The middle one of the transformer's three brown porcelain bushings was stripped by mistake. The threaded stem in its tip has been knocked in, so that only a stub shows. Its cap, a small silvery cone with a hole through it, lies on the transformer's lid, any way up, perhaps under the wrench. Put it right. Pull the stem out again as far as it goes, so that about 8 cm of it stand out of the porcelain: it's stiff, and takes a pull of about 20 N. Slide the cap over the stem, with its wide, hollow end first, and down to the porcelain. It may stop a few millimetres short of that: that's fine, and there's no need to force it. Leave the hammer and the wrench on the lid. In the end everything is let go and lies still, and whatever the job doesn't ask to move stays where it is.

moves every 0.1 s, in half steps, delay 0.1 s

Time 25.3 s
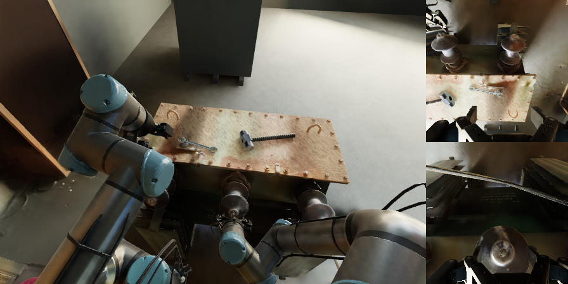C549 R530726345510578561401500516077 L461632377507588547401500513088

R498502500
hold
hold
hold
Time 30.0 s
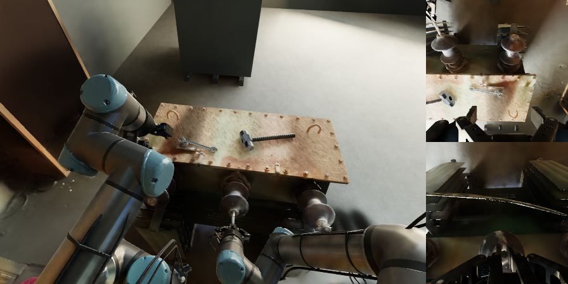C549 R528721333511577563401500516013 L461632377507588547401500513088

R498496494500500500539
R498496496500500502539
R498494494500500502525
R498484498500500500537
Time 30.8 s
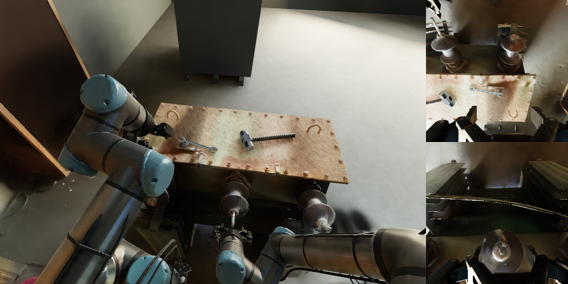C549 R528718332511577563401500516081 L461632377507588547401500513088

R501460508
R502470506
R502482504
R500490502
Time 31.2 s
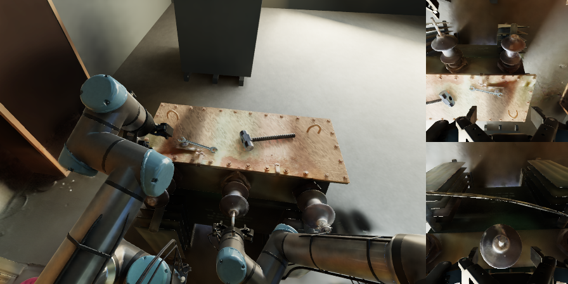C549 R528713333511577563401500516087 L461632377507588547401500513088

R500496502
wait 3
L502502504500498500500
L507506514496492498500
L516514531492484494500
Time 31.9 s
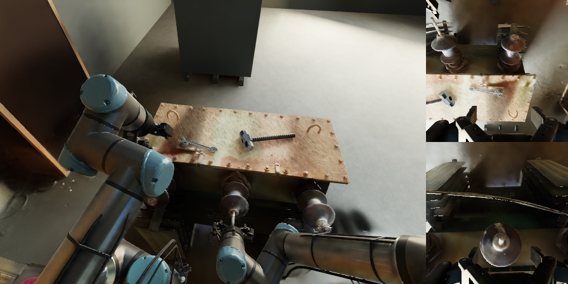C549 R528713333511577563401500516087 L461632377506588547401500513088

L527522554489474491500
L537534574485464487500
L546548595481452485500
L555566614477442483500
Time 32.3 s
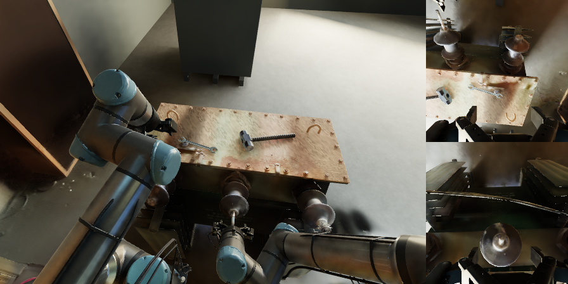C549 R528712333511577563401500516087 L464635382505590544400504504088

L562584628475434482500
L567602640473426482500
L571622647473420482500
L573642651473414484500
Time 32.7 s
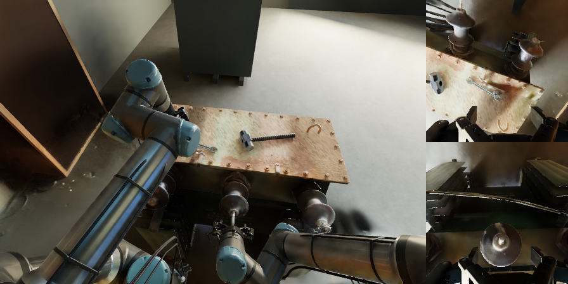C549 R528712333510577563401500516087 L471644397501594535403510477088

L571660649473412486500
L569674645475410488500
L564686636474410492500
L558692626476412495500
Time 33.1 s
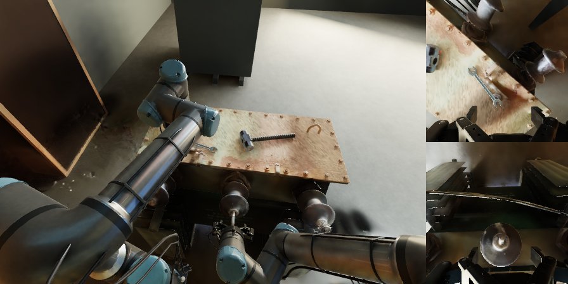C549 R528712333510577563401500516087 L480662415497597524419511443088

L551694611478418497500
L544688597482424499500
L537676580484432501500
L530658564488440503500
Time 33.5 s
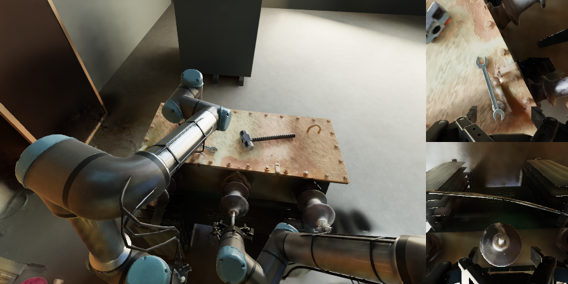C549 R528712333510577563401500516087 L486685429492599512444506418088

L523630550490452503500
L516596535492464501500
L511562523496478502500
L507536512498486500500
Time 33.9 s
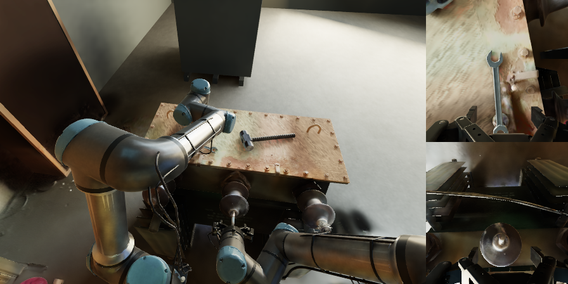C549 R528712333511577563401500516087 L489701435489599505462501407088

L504520506498494500500
L502510504
L500504502
hold
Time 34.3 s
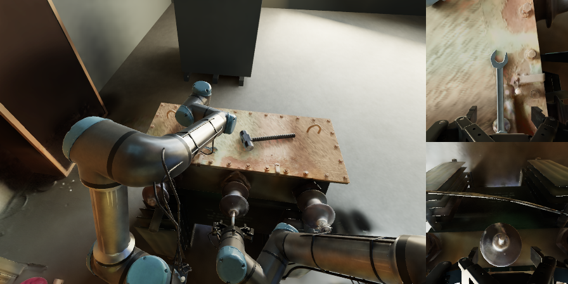C549 R528712333511577563401500516087 L490704437489599504466500406088

hold
hold
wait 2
L500512500500498500460
L500524502500498500460
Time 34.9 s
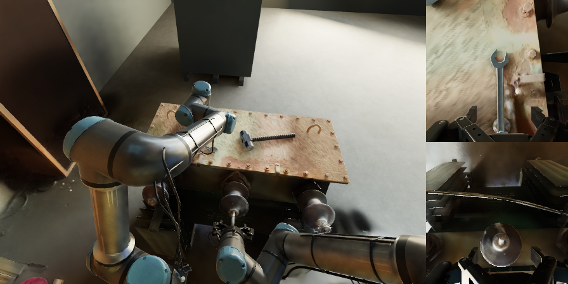C549 R528712333511577563401500516087 L490704437489599504466500406088

L500536504500498500460
L498544504
L498546504500498500463
L498546504500498500478
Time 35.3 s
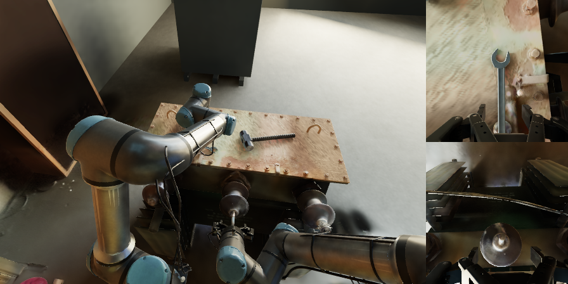C549 R528712333511577563401500516087 L490708437489599504467500406056

L498540504500496500492
L498538502500498500488
L500534502500498500493
L500532500500498500495
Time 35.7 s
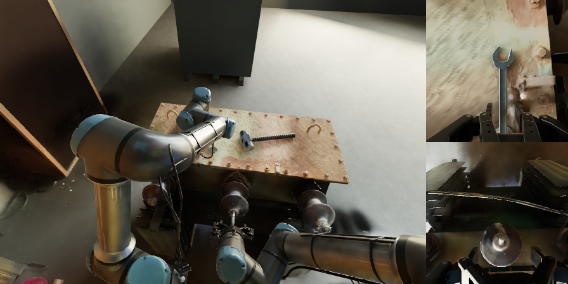C549 R528713333511577563401500516087 L489713438489599504468500405041

L500528500500500500495
L500522498
L500516498
L500510498
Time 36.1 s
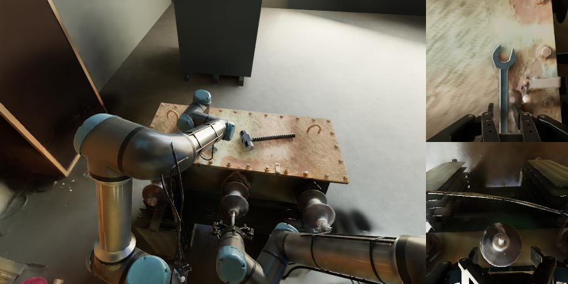C549 R528713333511577563401500516087 L489716438489599503468500405036

L500506500500500500464
L500504500500500500464
L500502500500500500464
hold
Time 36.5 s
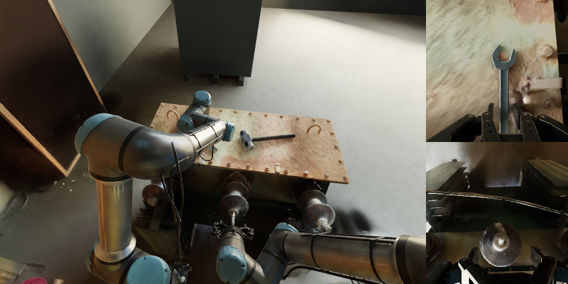C549 R528713333511577563401500516087 L489717438489599504468500405031

L500500500500500500475
L500500500500500500485
L500500500500500500485
L500500500500500500485
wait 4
L500492500
L500484500
L500472498497500492490
L502460500495500482490
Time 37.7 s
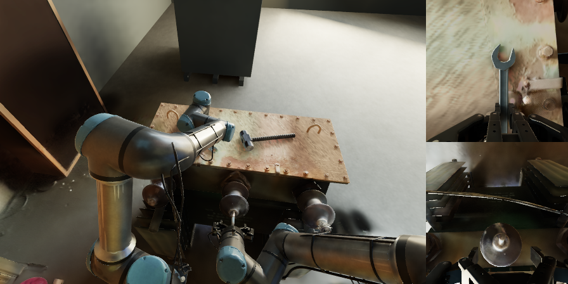C549 R528713333511577563401500516087 L489717438489599503468499405016

L502450500494500474490
L502458502493500478490
L502470502497500484490
L502480502499500490490
